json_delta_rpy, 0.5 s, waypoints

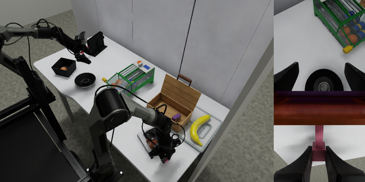R 213 -438 41, -6 -21 -98, 96 -28 0, 20. L 293 212 191, 52 -38 -77, -59 -81 0, 80. Camera -122 -603 836, 48 49 -73, 72 -70 0

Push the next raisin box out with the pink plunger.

{"right": {"position": {"x": -2.6, "y": -11.4, "z": 0.0}, "rotation": {"roll": 0.2, "pitch": -0.2, "yaw": 0.5}, "grip": 0.13}, "left": {"position": {"x": -0.2, "y": -0.1, "z": -0.3}, "rotation": {"roll": 0.1, "pitch": 0.0, "yaw": -0.2}}}
